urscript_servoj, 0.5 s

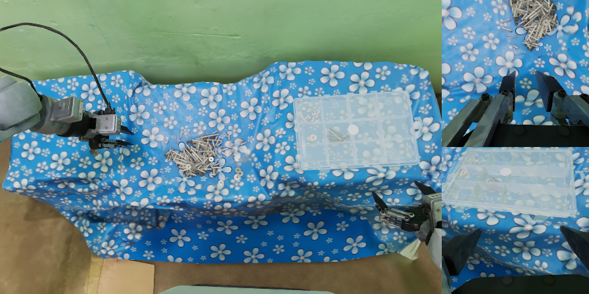R joints -123 69 70 135 29 -28 -29, 294 -329 105, 78 22 -59, 26 -97 -3, 101. L joints 96 29 -33 -102 -49 -3 45, 411 310 123, 10 -41 -91, -99 -4 -10, 26. Camera 140 2 873, 31 9 -95, 2 -100 -9
servoj([-2.1395, 1.2056, 1.2205, 2.3632, 0.5025, -0.4974, -0.5115]) # right
rq_move(0) # right
servoj([1.6735, 0.5143, -0.5812, -1.7804, -0.8568, -0.0440, 0.7871]) # left
rq_move(189) # left

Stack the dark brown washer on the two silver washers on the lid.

servoj([1.6840, 0.4364, -0.5513, -1.5753, -0.7464, -0.2646, 0.9299]) # left
rq_move(188) # left
